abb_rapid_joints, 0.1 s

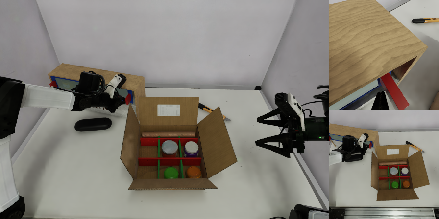R joints -11 56 58 -72 -64 -69, 190 -279 274, 30 85 -42, -94 33 0, 85. L joints -21 112 70 8 21 12, 477 156 126, 60 -60 -52, -70 -71 1, 0. Camera -183 -18 678, 74 0 -67, 2 -100 2
T_ROB_R: MoveAbsJ [-10.6,56.0,57.5,-72.0,-63.6,-68.8], vmax, fine, tool0;
T_ROB_R: g_MoveTo 85.4;
T_ROB_L: MoveAbsJ [-20.7,111.8,69.7,8.2,21.0,12.3], vmax, fine, tool0;
T_ROB_L: g_MoveTo 0.0;

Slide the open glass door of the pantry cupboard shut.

T_ROB_R: g_MoveTo 86.0;
T_ROB_L: MoveAbsJ [-22.2,109.8,68.4,9.2,20.8,11.5], vmax, fine, tool0;
